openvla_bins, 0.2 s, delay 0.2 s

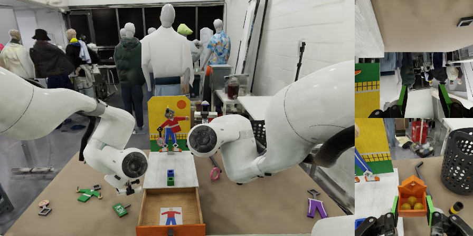R 108 109 870, 11 15 98, 99 3 -12, 46. L -221 169 882, -29 15 94, -94 13 -31, 51. Camera 611, -2 -94 -34

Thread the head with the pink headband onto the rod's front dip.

113 120 128 128 119 125 20 89 142 126 100 117 112 156
